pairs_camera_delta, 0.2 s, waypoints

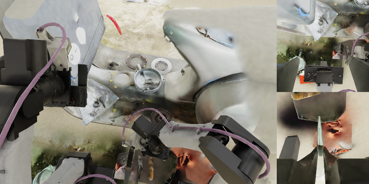R 99 258 826, -2 50 87, 25 -84 49, 10. L -189 3 550, 6 -21 98, 100 7 -5, 87. Camera 811, 0 -55 -84

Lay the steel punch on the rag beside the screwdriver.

R: position x=+3 y=+48 z=+17 rotation rx=-1.5 ry=+10.6 rz=+12.2 grip=-10 | L: position x=+0 y=+0 z=+0 rotation rx=+0.0 ry=+0.0 rz=+0.1
